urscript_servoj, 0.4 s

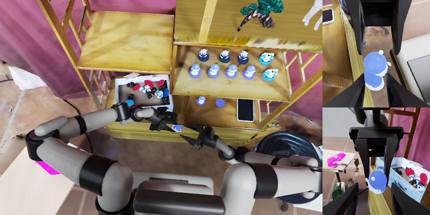R joints -41 63 -91 -102 32 -54 -13, 301 -45 173, 28 96 3, 95 -28 9, 43. L joints -56 59 -79 -114 26 -5 -42, 318 -3 160, -16 -77 -62, -95 28 -10, 28. Camera -28 40 1135, 41 1 -91, 6 -100 1
servoj([-0.7143, 1.0931, -1.5857, -1.7780, 0.5623, -0.9353, -0.2341]) # right
rq_move(134) # right
servoj([-0.9790, 1.0337, -1.3843, -1.9900, 0.4470, -0.0824, -0.7348]) # left
rq_move(177) # left

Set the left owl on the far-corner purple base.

servoj([-0.7184, 1.0667, -1.5768, -1.7789, 0.5584, -0.9142, -0.2127]) # right
rq_move(136) # right
rq_move(189) # left
